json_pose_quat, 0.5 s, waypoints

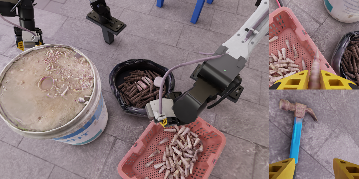R 357 -453 187, 50 9 -86, 80 -43 42, 47. L 314 219 277, 38 -34 -86, -60 -80 5, 14. Camera 512 262 845, -36 -28 -89, -59 81 -1
{"right": {"position": [0.357, -0.453, 0.187], "rotation": [0.100, 0.810, 0.523, 0.245], "gripper": 0.047}, "left": {"position": [0.314, 0.219, 0.277], "rotation": [0.108, 0.916, -0.298, 0.245], "gripper": 0.014}}

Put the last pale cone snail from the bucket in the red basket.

{"right": {"rotation": [0.100, 0.811, 0.522, 0.245], "gripper": 0.048}, "left": {"position": [0.302, 0.263, 0.120], "rotation": [0.111, 0.953, -0.175, 0.221], "gripper": 0.007}}
